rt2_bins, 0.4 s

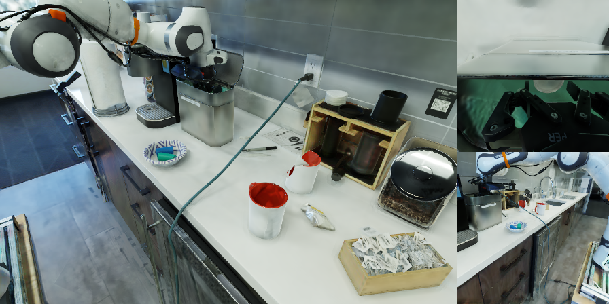R 781 193 120, 13 1 -99, -8 100 0, 77. Camera 247 -599 512, 53 66 -54, 78 -62 1

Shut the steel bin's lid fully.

0 121 128 200 131 90 128 33
